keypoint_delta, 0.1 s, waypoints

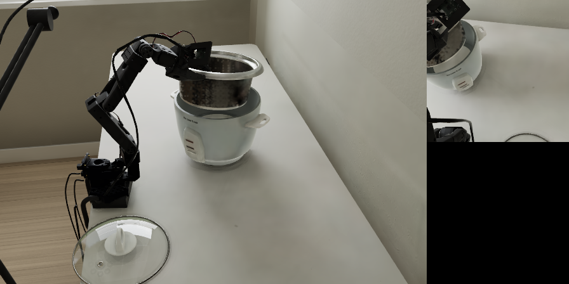R -18 382 851, 80 52 31, -14 66 -74, 10. Camera 661, 0 56 83, 100 0 0

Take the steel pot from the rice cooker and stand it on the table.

R497494499499506493502493508
